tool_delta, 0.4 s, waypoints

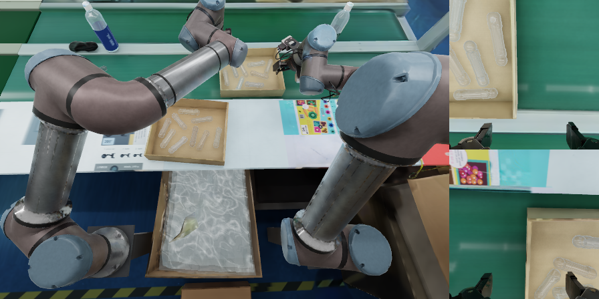R 294 693 655, -3 90 43, -100 0 -5, 88. L -36 651 772, -2 90 44, -100 0 -5, 88. Camera 777, 2 93 36, 100 -2 0

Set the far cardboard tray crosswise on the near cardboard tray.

L513477539500500500500
